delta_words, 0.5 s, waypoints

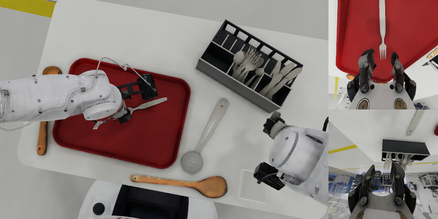R 293 767 86, 20 92 32, -88 3 47, 44. L -118 930 161, 16 99 5, 33 -1 -94, 45. Camera 998, 0 99 17, 100 0 0

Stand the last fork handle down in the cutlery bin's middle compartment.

R right 0 open 1 L down 54 away 1 tipaway 0 open 1
